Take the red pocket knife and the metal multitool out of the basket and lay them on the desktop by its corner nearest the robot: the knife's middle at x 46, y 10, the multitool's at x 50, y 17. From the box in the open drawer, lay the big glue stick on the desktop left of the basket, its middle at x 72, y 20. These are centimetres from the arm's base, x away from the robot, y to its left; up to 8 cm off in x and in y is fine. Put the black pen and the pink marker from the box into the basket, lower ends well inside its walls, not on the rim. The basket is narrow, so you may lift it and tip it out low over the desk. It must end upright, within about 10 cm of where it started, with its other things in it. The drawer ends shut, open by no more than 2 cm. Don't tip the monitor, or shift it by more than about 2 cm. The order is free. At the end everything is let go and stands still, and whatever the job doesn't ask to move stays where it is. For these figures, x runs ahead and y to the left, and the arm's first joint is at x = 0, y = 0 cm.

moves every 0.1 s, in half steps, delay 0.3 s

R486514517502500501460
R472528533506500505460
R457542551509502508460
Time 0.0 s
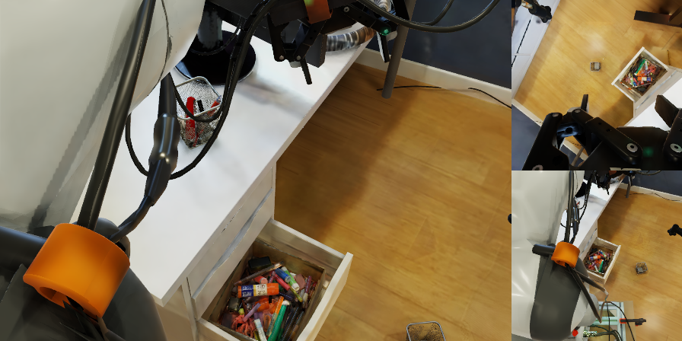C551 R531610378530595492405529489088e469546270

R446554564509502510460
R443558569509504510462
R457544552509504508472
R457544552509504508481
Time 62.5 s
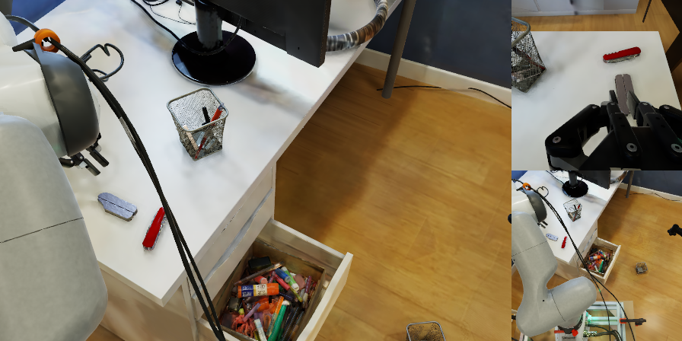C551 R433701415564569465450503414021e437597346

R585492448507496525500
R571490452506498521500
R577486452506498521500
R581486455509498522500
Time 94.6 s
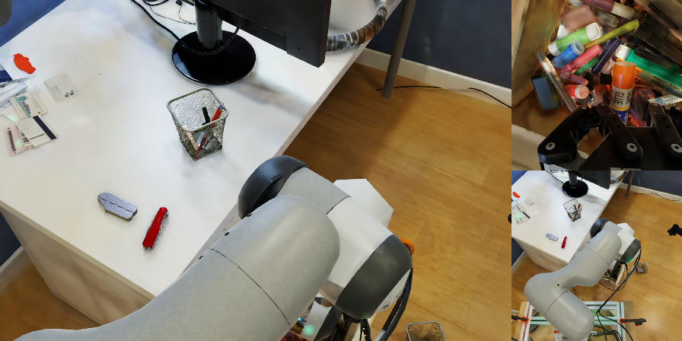C551 R528802383490599505507505400041e522635338

R504502501499504496500
R504502501499504496500
R504502501497504497500
R504502501497504497500
R504502499497504497500
R505502496497504497500
R505500496497504497500
R505500496497504497500
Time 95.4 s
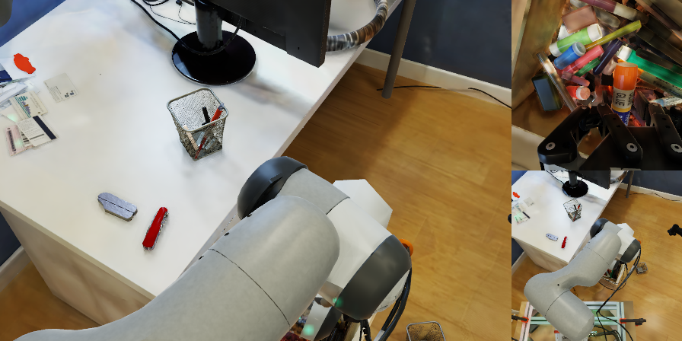C551 R528802384490599505507506400041e522636339

R505500496497504497500
R505500496497504497500
R505500496497504497500
hold
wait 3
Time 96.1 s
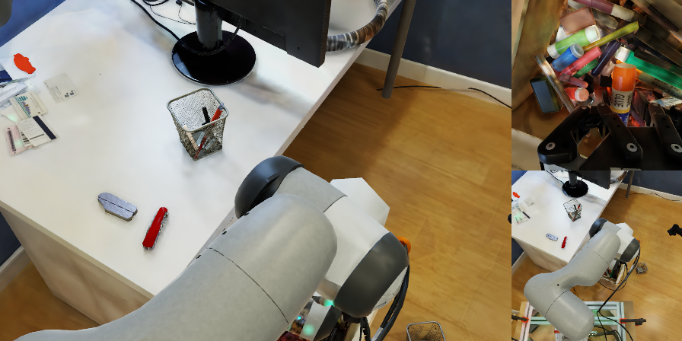C551 R529802383491599504506505400041e521636339

hold
hold
hold
hold
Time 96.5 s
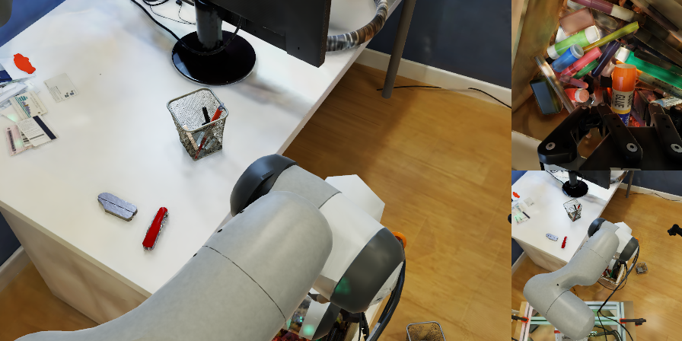C551 R529803383492600504506504400041e520636340

hold
R498496501500500500460
R498496501500500500460
R498498501500500500463
R498498499500500500473
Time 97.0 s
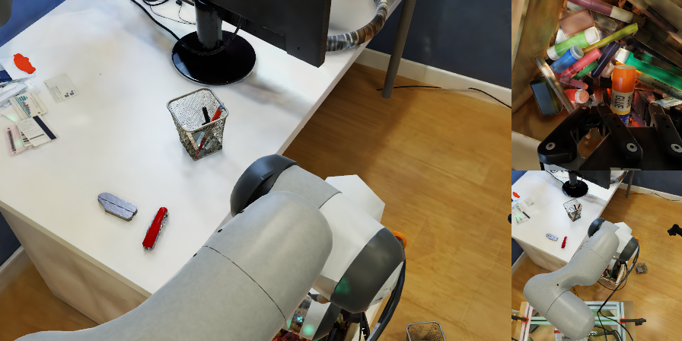C551 R529803383492600504505504400039e520636340

R498498499500500500474
R498498499500500500474
hold
hold
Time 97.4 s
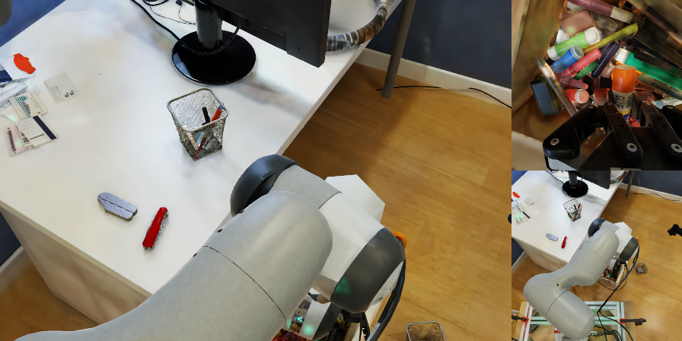C551 R529803383492600504505504400027e520636340

hold
hold
hold
hold
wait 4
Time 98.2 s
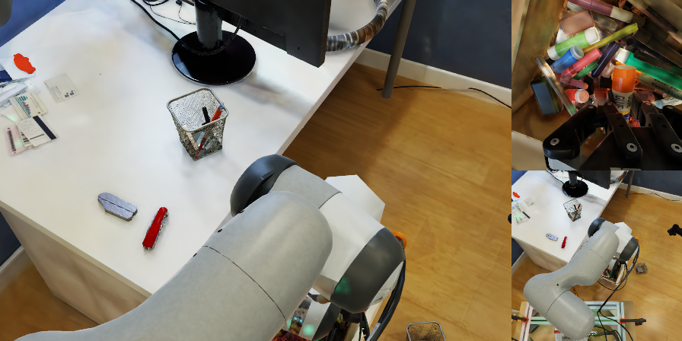C551 R529803383492600504505505400027e520636340

R502474499
R502450501
R502414501500508500490
R502386499500516500490
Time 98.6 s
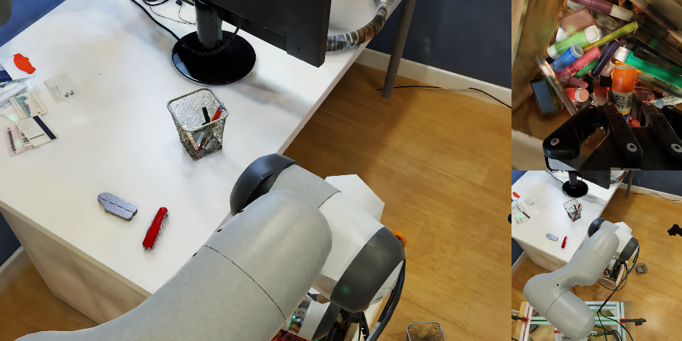C551 R528802383492600504505504400027e520635340

R501358496498524501490
R498338492499530502490
R495326489499534502490
R490320488499536502490
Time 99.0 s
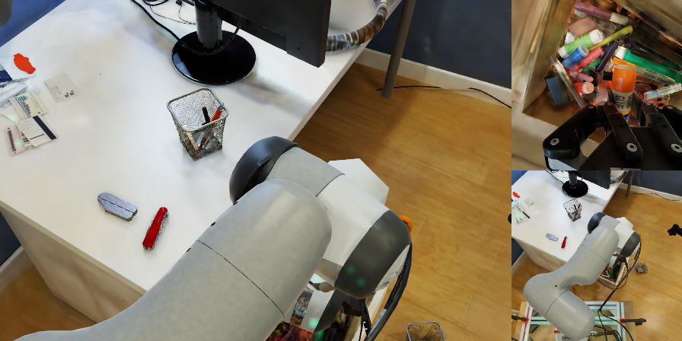C551 R529792385493600505500505400027e520626340

R488320487499536502490
R485320486497538505490
R487322483497538505490
R489322483495536506490
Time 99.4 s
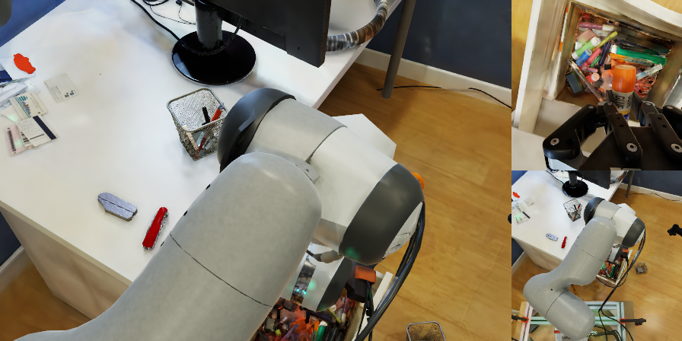C551 R531769385495600507483506402027e518604338

R491322484495536506490
R494322485495536506490
R487322491497538503490
R482322495497540503490
